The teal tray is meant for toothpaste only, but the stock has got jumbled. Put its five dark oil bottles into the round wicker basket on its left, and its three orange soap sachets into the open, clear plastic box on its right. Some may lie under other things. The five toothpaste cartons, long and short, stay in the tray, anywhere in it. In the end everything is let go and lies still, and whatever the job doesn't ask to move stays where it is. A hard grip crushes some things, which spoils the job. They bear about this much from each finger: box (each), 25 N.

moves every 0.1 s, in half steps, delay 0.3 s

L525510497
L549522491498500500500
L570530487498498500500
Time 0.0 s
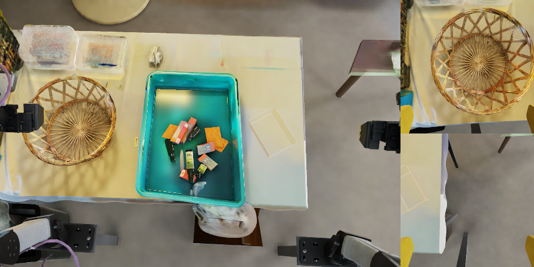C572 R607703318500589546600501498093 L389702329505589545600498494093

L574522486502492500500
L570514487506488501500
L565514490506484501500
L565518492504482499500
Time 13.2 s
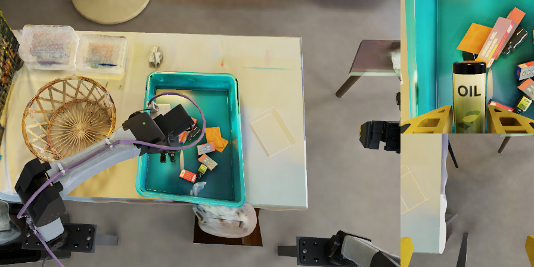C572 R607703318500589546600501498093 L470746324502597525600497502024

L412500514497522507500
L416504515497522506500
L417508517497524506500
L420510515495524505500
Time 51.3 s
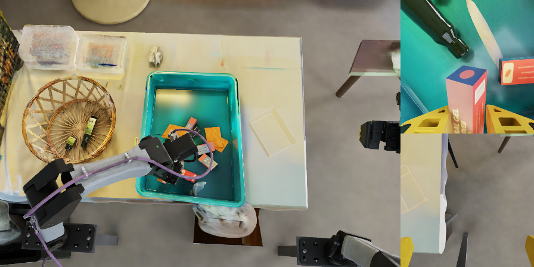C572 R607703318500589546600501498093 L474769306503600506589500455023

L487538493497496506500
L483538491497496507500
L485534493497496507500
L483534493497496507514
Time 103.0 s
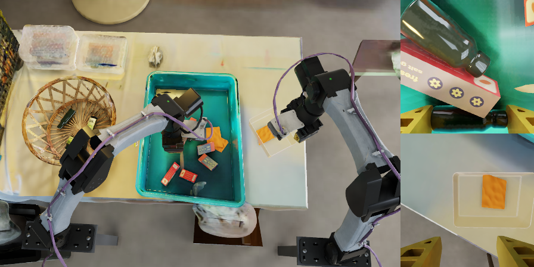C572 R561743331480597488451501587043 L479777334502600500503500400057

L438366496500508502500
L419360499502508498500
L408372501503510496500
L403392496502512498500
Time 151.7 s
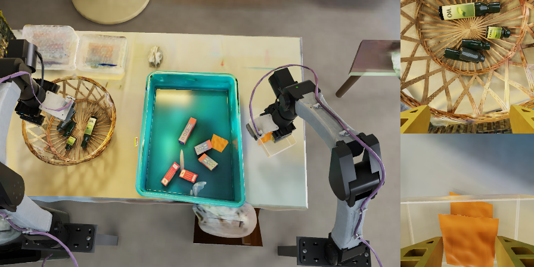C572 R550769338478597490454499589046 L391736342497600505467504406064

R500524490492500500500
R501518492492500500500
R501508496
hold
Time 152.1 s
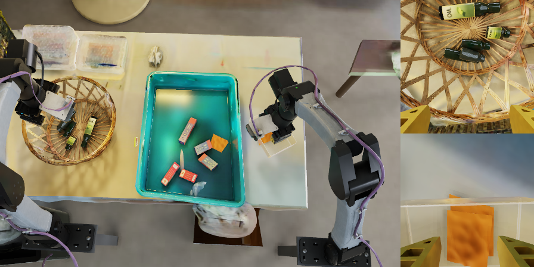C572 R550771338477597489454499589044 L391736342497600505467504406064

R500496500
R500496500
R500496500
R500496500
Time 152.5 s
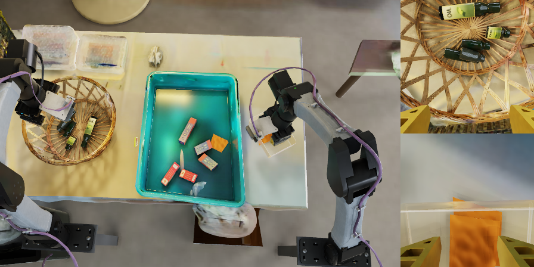C572 R550773337477596486454502589044 L391736342497600505467504406064

R500496500
R500496500
R500496500
R500496500
R500496500
R500496500
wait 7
R498468502
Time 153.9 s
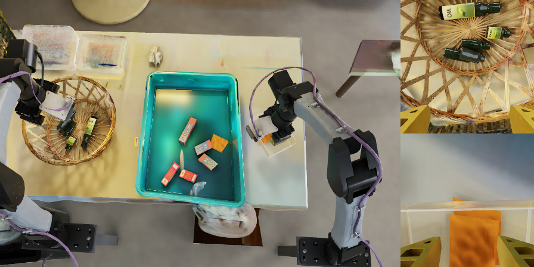C572 R550773337477596486454502589044 L391736342497600505467504406064

R498436502
R480404496503506496500
R464386487501510494500
R448396476500524488500
R433410469501536482500
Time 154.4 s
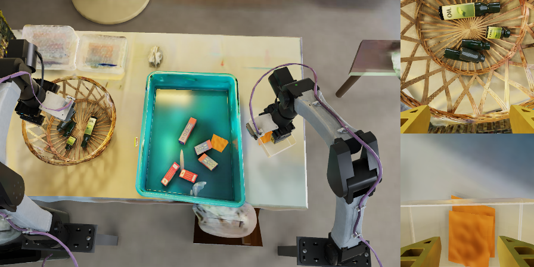C572 R550768338477596486454502589044 L391736342497600505467504406064

R433438465500546478500
R440456470503554474500
R447472480505560472500
R450484486507562473500
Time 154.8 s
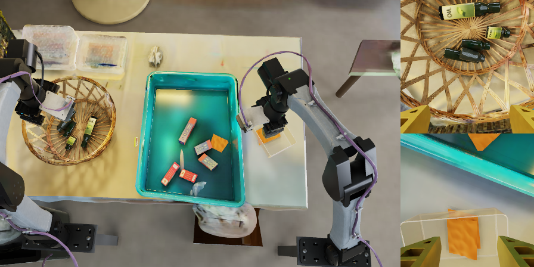C572 R540756337478597488462503593044 L391736342497600505467504406064

R447498488509564473505
R447514490507564473505
R443528491509564473505
R436532494511564474500
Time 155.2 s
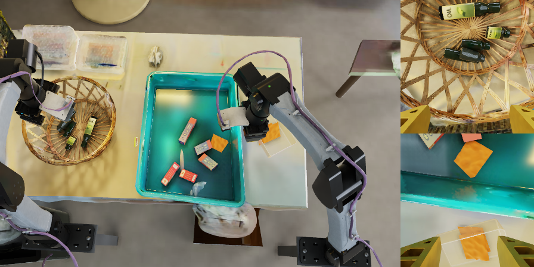C572 R529749333485599495485503599045 L391736342497600505467504406064

R443538499512554478500
R453542503512544482500
R470542507511534484500
R484532509510526488500
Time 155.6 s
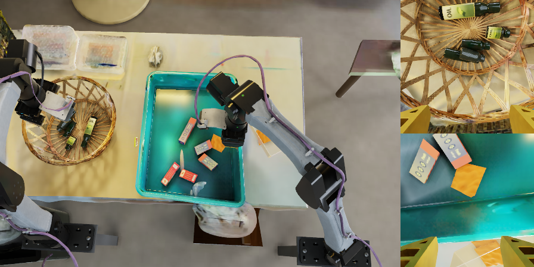C572 R517752331494600500512501599050 L391736342497600505467504406064

R490530510510516490500
R490528510509510494500
R488530512509506494500
R485534513509504496500
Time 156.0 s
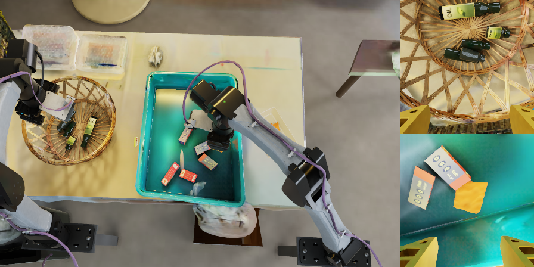C572 R512757330499600501526499597050 L391736342497600505467504406064

R485534513509502496500
R483532515511502498500
R481532517511502498500
R481532517513502498500
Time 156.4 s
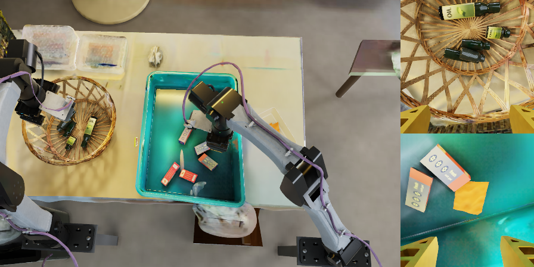C572 R512760330502600500528500596050 L391736342497600505467504406064

R483530515511502498500
R483524515513500498500
R485520513513500498500
R485520513511500498500
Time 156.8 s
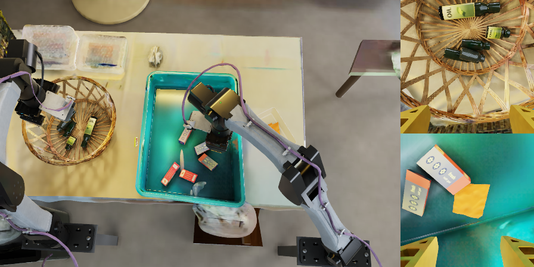C572 R512761330502600500529500596050 L391736342497600505467504406064

R487520514511500498500
R488520512511500498500
R488518510509502498500
R492514509506502499500
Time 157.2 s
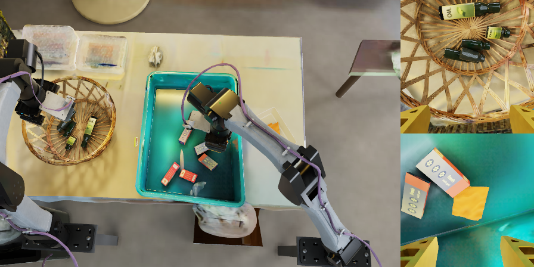C572 R511762331502600501529499596050 L391736342497600505467504406064

R499510506
R503506505
hold
hold
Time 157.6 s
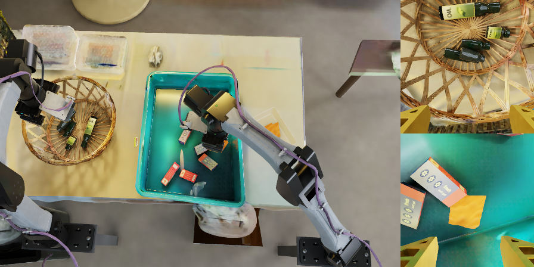C572 R510764332502600505529495596050 L391736342497600505467504406064

hold
hold
hold
hold
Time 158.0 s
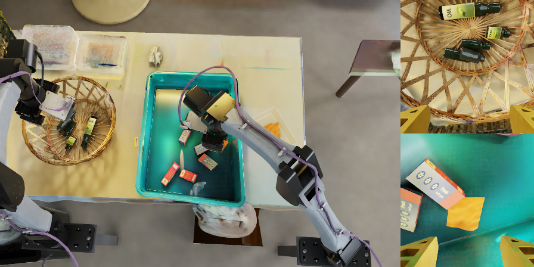C572 R510764332502600505529494596050 L391736342497600505467504406064

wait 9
R500504498498500498500
R501510496496500497500
R503510496
R507516497493500495500
R509520498491500492500
R509522498492500490500
R509516498492500490500
R509510498492500490500
R507506497493500493500
R509510494491500492500
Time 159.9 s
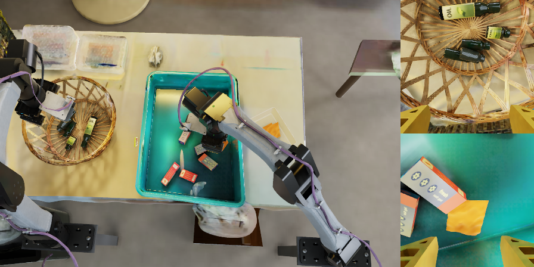C572 R510768332505600502529496596050 L391736342497600505467504406064

R512512492491500492500
R509510496493500495500
R509510496495500495500
R509512498497500495500
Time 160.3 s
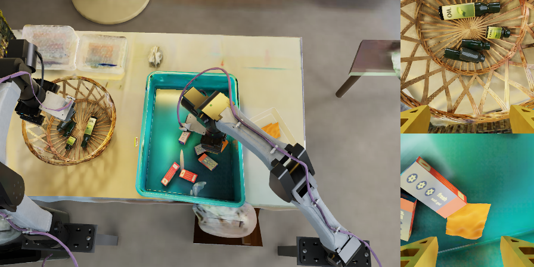C572 R510770332508600500529498596050 L391736342497600505467504406064

R509512498
R509518498
R509522498
R508522500
R504522503
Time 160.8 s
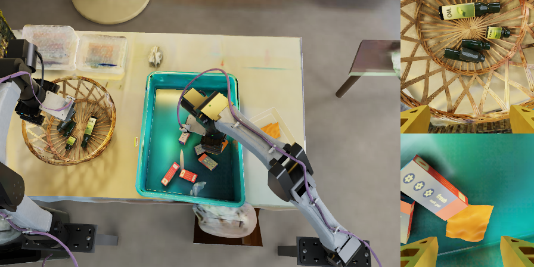C572 R510772331509600499529498596050 L391736342497600505467504406064

R501522504
R499516506
R499516508
R499516508
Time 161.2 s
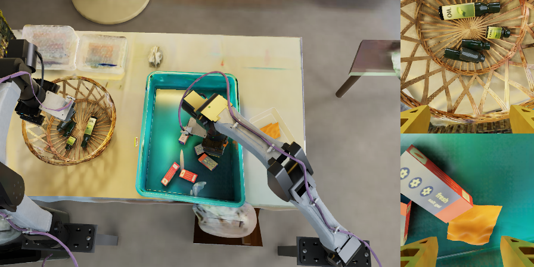C572 R512774330511599497529500596050 L391736342497600505467504406064

R501516506
R499518506
R495516507
R492516509
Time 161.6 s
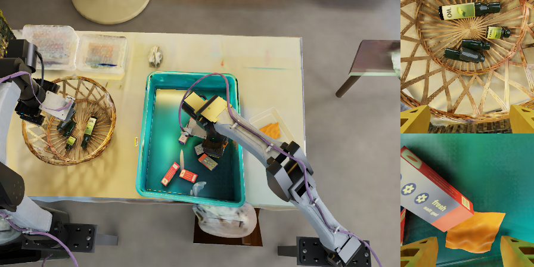C572 R512777330511599497529500596050 L391736342497600505467504406064

R492516509
R492514509
R492514509
R494514509
R492514509
R492516509
R492514509
R492514509
R492514509502500502495
R492514509502500502495
R492514509502500502494
R495514507500500502494
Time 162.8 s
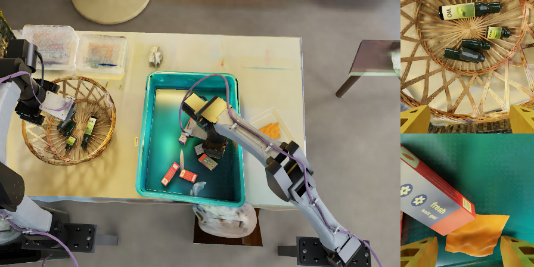C572 R512778330511599497529500596049 L391736342497600505467504406064

R495514505500500502494
R497514504500500502494
R498512502498500500494
R500512502498500500494
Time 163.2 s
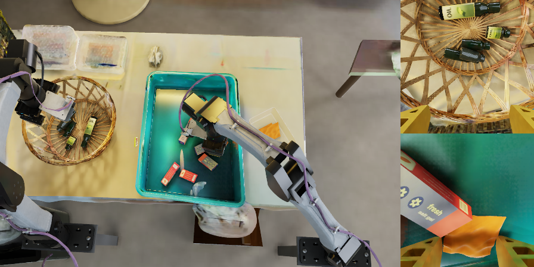C572 R512778330511599498529499596040 L391736342497600505467504406064

R500512502498500500494
R500512500498500500495
R500512500498500500495
R500488500500500500507
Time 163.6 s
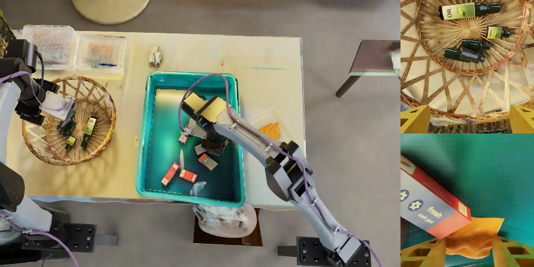C572 R512778331511599498529499596035 L391736342497600505467504406064

R500462502502500502500
R500434502
R500406502503500505500
R507416495
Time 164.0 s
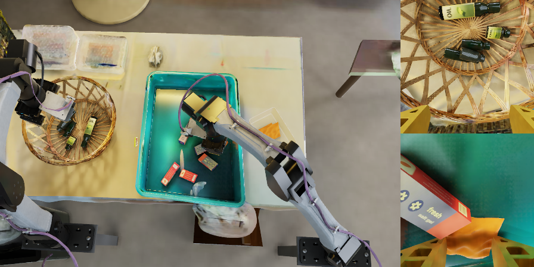C572 R511778331511599498529499596034 L391736342497600505467504406064

R517442485
R524462478493500495500
R522464482495500495500
R519464483
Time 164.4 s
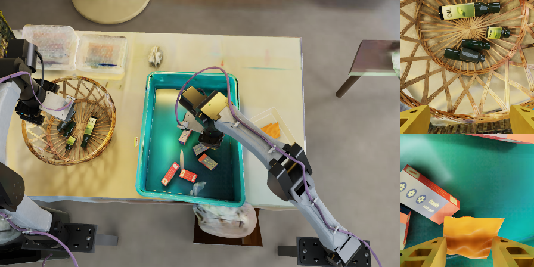C572 R508771334506600502529496596034 L391736342497600505467504406064

R517464483
R517464487
R512466490
R505468495
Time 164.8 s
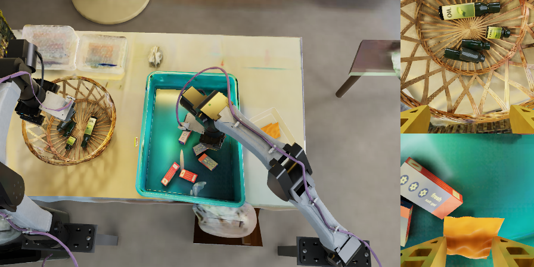C572 R509771333508600501529497596034 L391736342497600505467504406064

R502474500
R500486502
hold
R500506502
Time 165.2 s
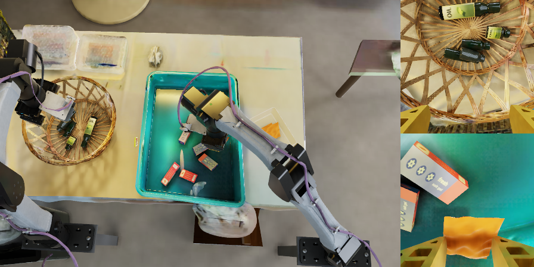C572 R511767331509600499529498596034 L391736342497600505467504406064

R500506502
R500506502
R500508502
R498506502
R498506500
R498506500
R498506502
R498506502
R498506500
R498506500
R498506500
R498506500
R506480503501492504500
R513454505504486509500
R535428509506476511500
R550400516508468514500
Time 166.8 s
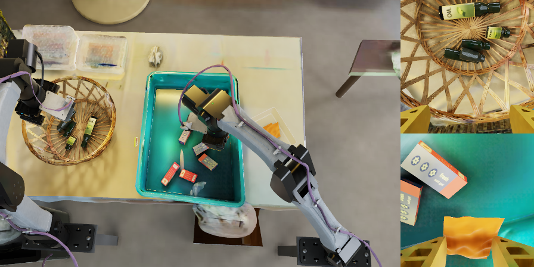C572 R511765331509600500528498596034 L391736342497600505467504406064

R559396523509462516500
R565414523507458516500
R575446512500454508500
R575468512499452508500
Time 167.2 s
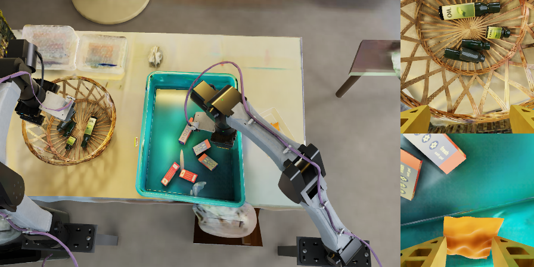C572 R519756333505600501518498598034 L391736342497600505467504406064

R572478516499452508500
R572480518498452510500
R570484519502452513500
R568492519504454513500
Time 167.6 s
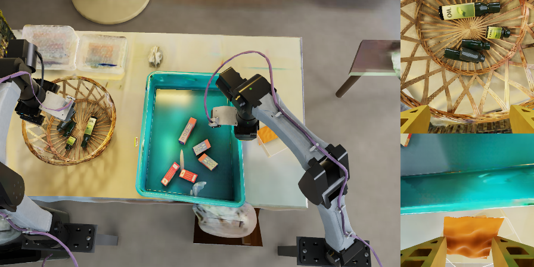C572 R531751334504600499502501600034 L391736342497600505467504406064

R564508516506456513500
R555520519508460514500
R541538518510468512500
R527548519510474512500
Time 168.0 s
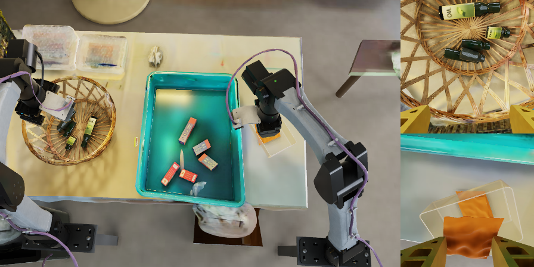C572 R545752337503600495484506598034 L391736342497600505467504406064

R508530520512482510500
R496528520512488510500
R492526519512492510500
R494532511511494508500
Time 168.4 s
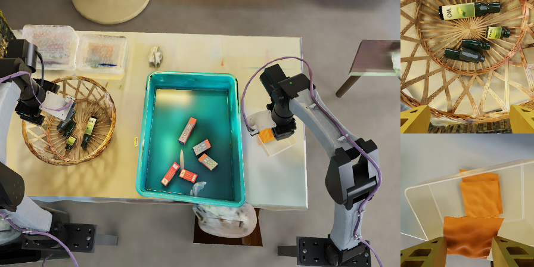C572 R555761337502600493471507596034 L391736342497600505467504406064

R496526511509496508500
R493520513509498508500
R493516513507498507500
R494518509505498505500
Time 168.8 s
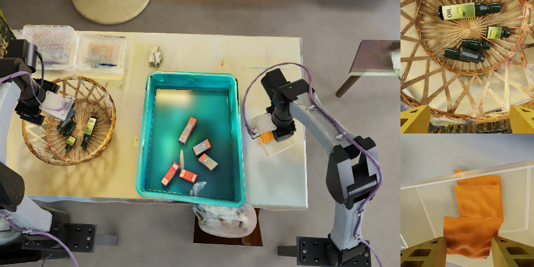C572 R555767338500600495468505595034 L391736342497600505467504406064

R495520505503498505500
R495522503
R496526501
R496526501
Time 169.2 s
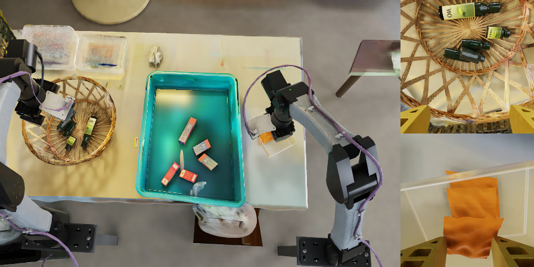C572 R555769339499600498468502595034 L391736342497600505467504406064

R496524499500498502514
R496520499500498502508
R496518497
R498518498
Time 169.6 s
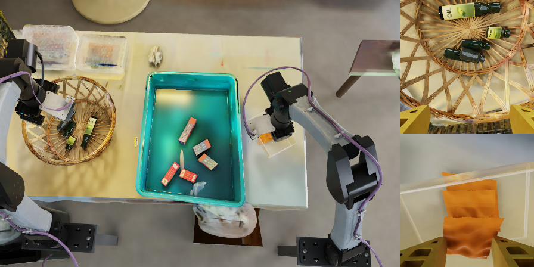C572 R555771339498600499468501595036 L391736342497600505467504406064

R499516496
R499516496
R499514496
R498510498
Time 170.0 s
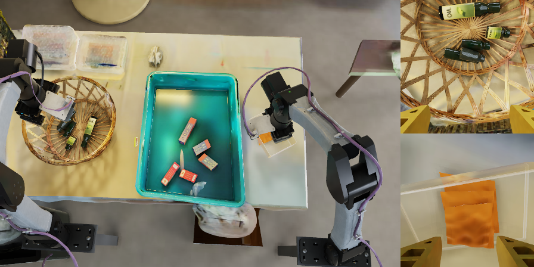C572 R555771340498600499468500595043 L391736342497600505467504406064

R498508500
R498504500
hold
hold
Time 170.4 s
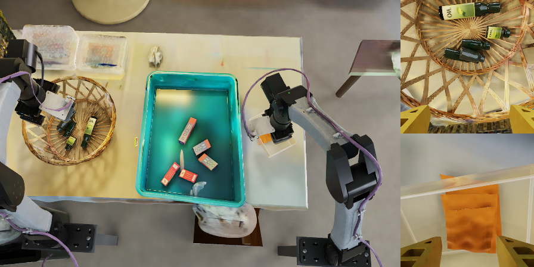C572 R555773339498600499467500594043 L391736342497600505467504406064

hold
R500470500
R502442500
R509400496
R518364491
R539350479
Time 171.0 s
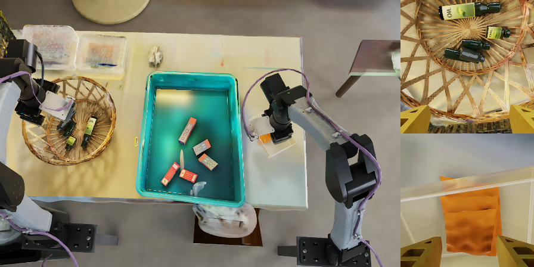C572 R554773339497600498467501594043 L391736342497600505467504406064

R558344464
R570362454
R572382451
R549418458
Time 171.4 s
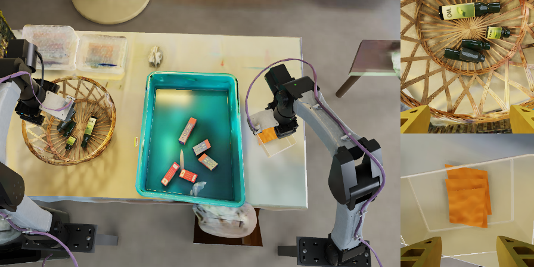C572 R558758340497600499467500595043 L391736342497600505467504406064

R526442470
R508458479
R505460485
R503460486
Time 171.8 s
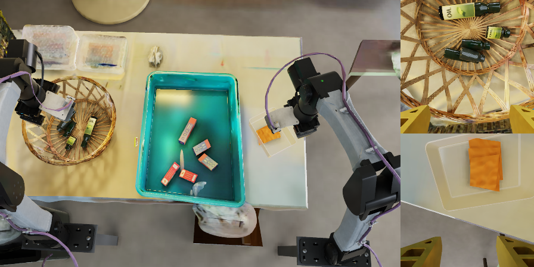C572 R566748336497600498468501595043 L391736342497600505467504406064

R502460488
R502462490
R501470494
R501486496
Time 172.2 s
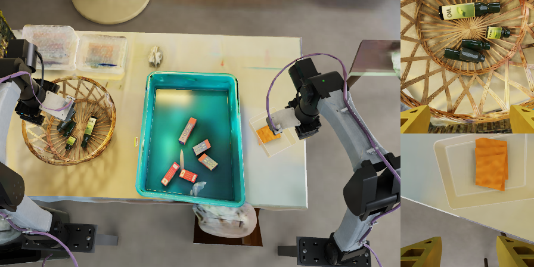C572 R566747335498600496467503594043 L391736342497600505467504406064

hold
R500506500
R500506502
R500506502
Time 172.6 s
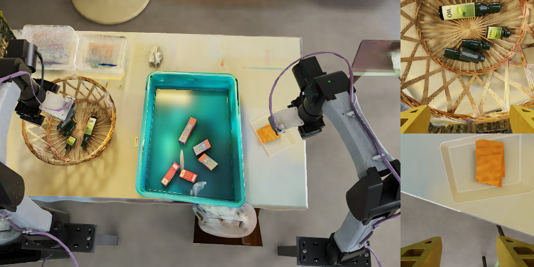C572 R567742334497600499467500594043 L391736342497600505467504406064

R500506502
R500506502
R500506502
R500504502
R500506502
R500504502
R500504502
R500504502
R500504502
R500504502
R500504502
R500504502
R500504502
R502504502
R500504502
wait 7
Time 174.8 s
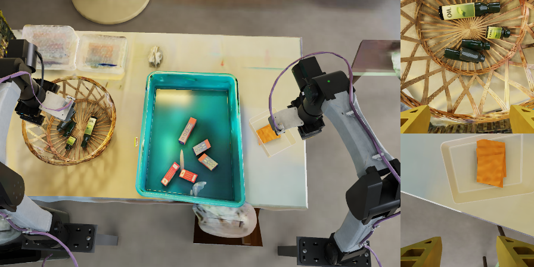C572 R567743334497600498467501594043 L391736342497600505467504406063

done
